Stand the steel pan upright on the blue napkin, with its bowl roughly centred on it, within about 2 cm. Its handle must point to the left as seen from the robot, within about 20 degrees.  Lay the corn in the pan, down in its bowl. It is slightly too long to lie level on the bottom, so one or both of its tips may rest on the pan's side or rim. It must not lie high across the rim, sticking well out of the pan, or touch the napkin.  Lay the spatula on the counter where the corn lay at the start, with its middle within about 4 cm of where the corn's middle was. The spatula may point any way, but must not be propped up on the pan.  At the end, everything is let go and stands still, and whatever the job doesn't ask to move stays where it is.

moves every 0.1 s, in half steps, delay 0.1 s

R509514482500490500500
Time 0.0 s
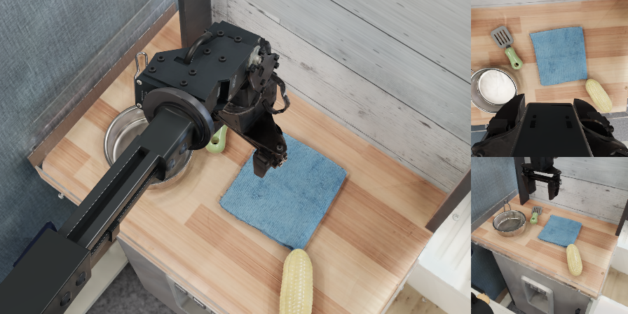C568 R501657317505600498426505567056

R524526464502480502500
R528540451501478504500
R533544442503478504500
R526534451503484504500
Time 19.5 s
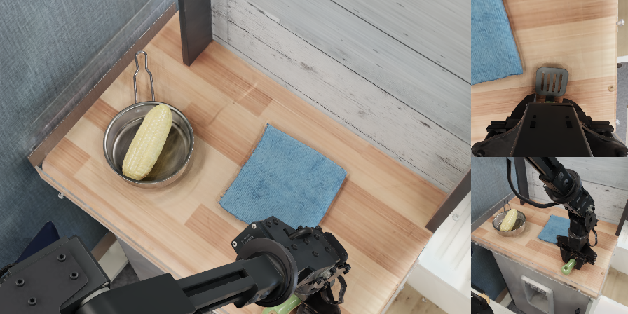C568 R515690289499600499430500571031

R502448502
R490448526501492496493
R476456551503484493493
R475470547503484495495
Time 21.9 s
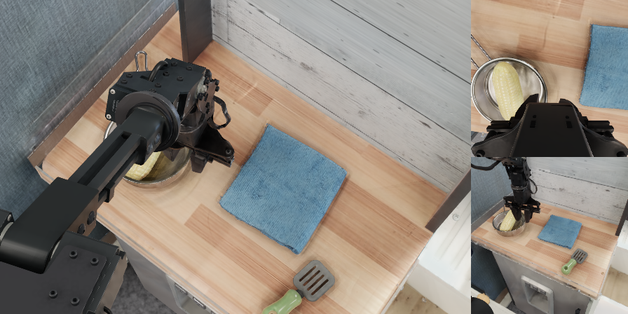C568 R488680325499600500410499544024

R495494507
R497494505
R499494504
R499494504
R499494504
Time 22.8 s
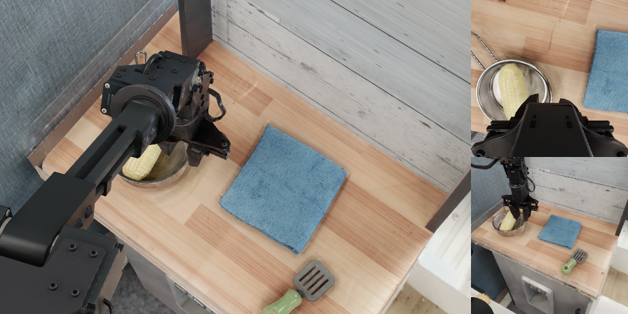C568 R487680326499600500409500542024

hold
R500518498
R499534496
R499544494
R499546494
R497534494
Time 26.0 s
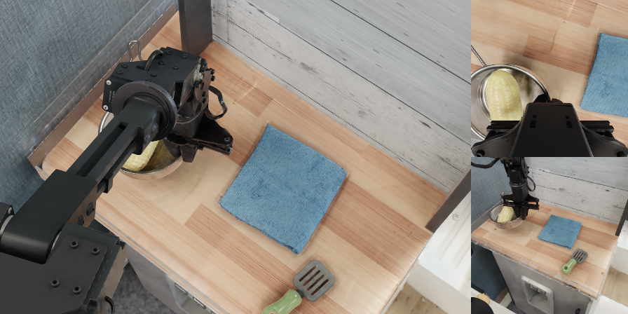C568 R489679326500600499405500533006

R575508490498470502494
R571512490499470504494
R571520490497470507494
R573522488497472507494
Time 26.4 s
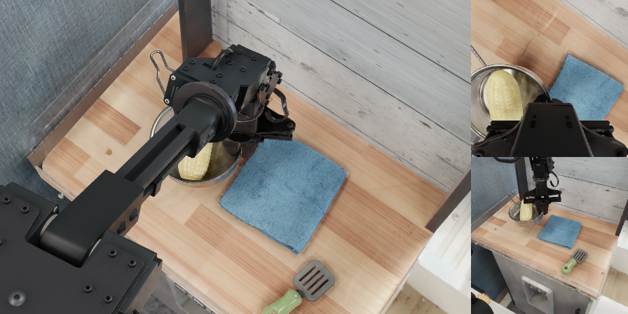C568 R504677325500600501400500506006

R571524488497472507495
R565524487497470505494
R553526489497474505494
R533524493495484505495
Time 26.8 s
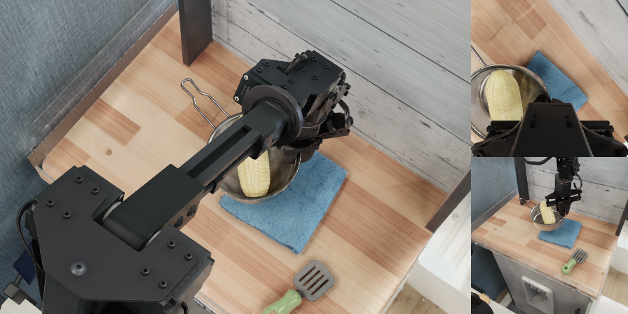C568 R518679324499600500402499481006

R527524494497484505495
R523526492497480505495
R521526491497484505495
R515522493497488505495
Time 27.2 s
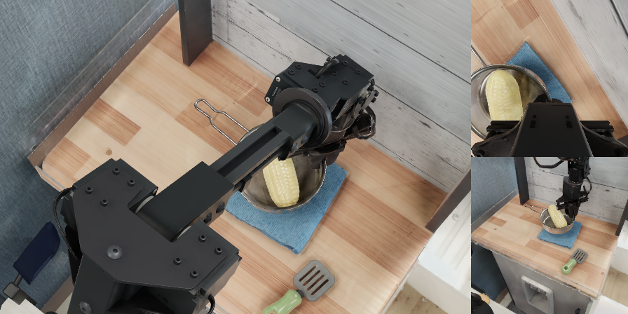C568 R523682324498600499406498467006

R507522495497496505495
R501526494
R499526494
R499528496
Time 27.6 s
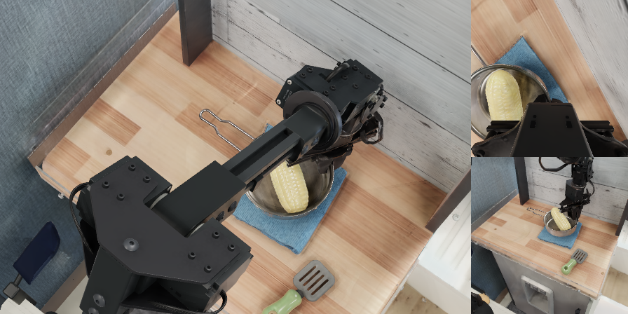C568 R525684323497600498407497463006

R499528494
R497522494
R499516496
R499512494
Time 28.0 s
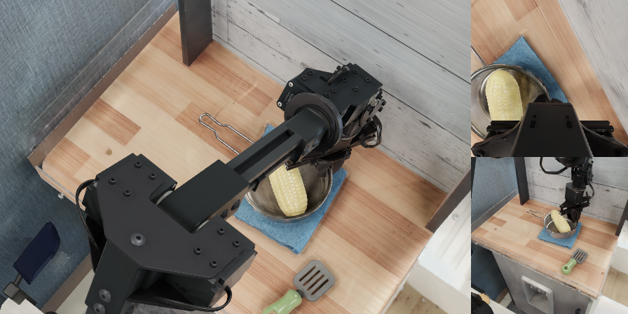C568 R524686323496600497407495463006

R499514494
R499514496
R499512496
R497510496
R500506498
hold
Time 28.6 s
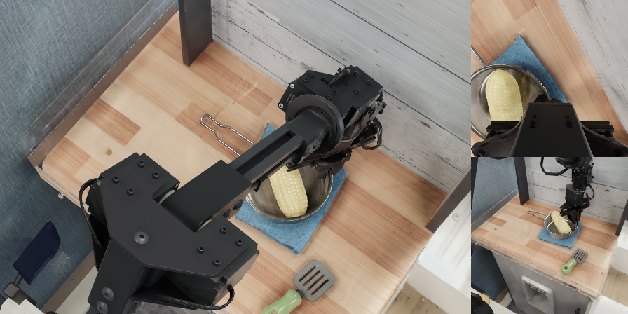C568 R525687323496600497407495464006

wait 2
R500500500498500500517
R500498500498500500517
R500488498500500500512
R500478498
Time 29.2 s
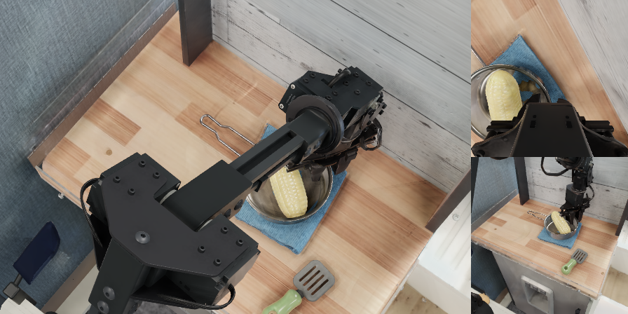C568 R525687323496600497407495464021

R500450500
R502426502
R502406500503500493534
R502398498506500489534
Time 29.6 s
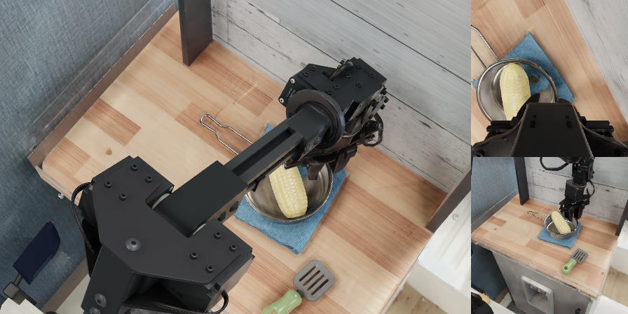C568 R524681322493600495407492464028

R497406492506500489520
R494418489504500487500
R495450493503498491500
R498476498
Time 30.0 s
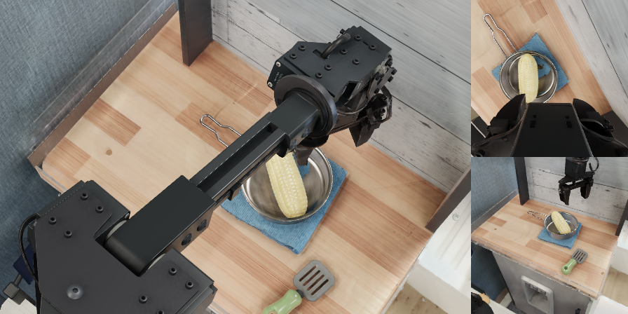C568 R523665321499600499407498464055

R500490500
R500492500
R500492498
R498492498
R498494500
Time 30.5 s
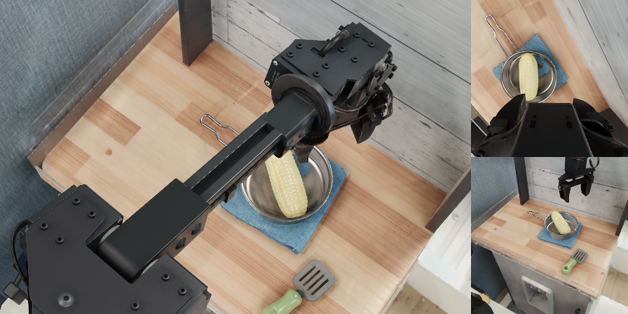C568 R523664321499600500407499464055

R502494500
R500496500
hold
hold
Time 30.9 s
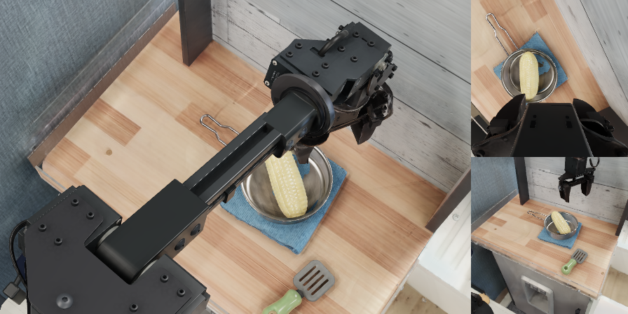C568 R523664320499600499407499463055

hold
hold
hold
hold
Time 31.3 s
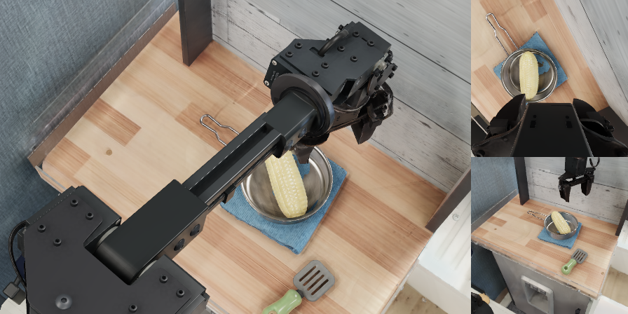C568 R523664320500600499407499463055

hold
hold
hold
hold
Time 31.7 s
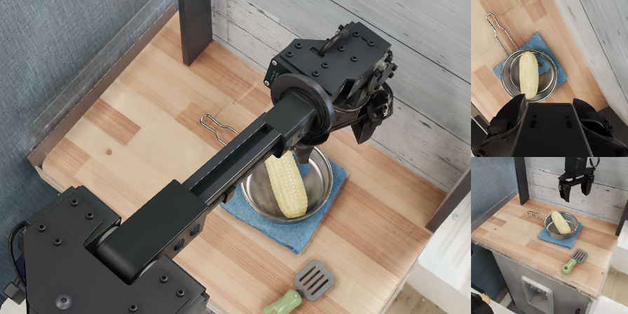C568 R523664320500600499407499463055

hold
hold
hold
hold
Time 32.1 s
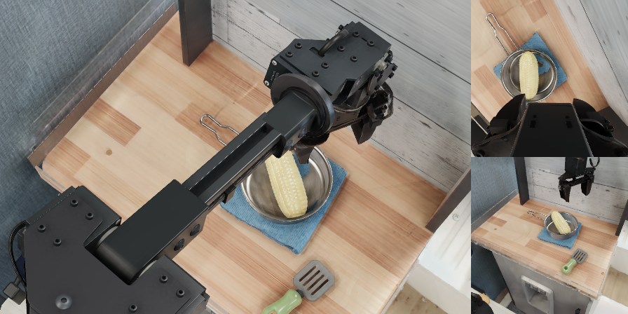C568 R523664320500600499407499463055

done
